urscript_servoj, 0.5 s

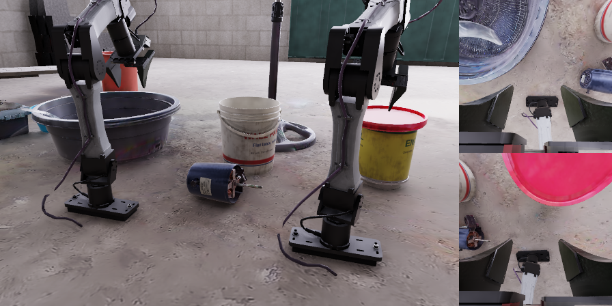R joints -18 82 102 -84 -9 -9, 263 -373 298, 47 2 -88, -10 -99 -7, 85. L joints 11 85 109 -88 5 9, 272 353 314, 46 0 -89, 2 -100 1, 87. Camera -708 -272 486, 90 27 -35, 29 -96 0
servoj([-0.3178, 1.4380, 1.7820, -1.4598, -0.1644, -0.1621]) # right
rq_move(6) # right
servoj([0.1944, 1.4886, 1.9096, -1.5274, 0.0918, 0.1515]) # left
rq_move(0) # left

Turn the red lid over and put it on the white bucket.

servoj([-0.8005, 1.1604, 1.1758, -0.9095, -0.8215, 0.2075]) # right
rq_move(41) # right
